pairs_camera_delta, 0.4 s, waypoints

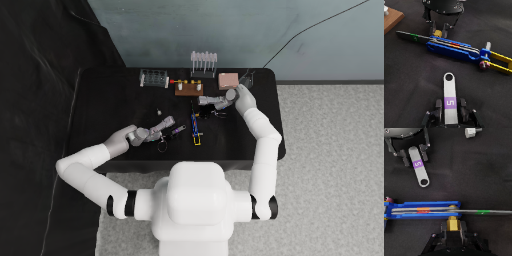R 41 -78 1321, -71 33 62, -15 -93 33, 21. L -98 18 1293, 64 -12 76, 49 83 -29, 32. Camera 1245, 1 -33 -94

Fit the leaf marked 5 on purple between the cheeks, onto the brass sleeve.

R: position x=+0 y=+0 z=+0 grip=-21 | L: position x=+1 y=+1 z=+2 rotation rx=+0.6 ry=+0.0 rz=-0.2 grip=-32
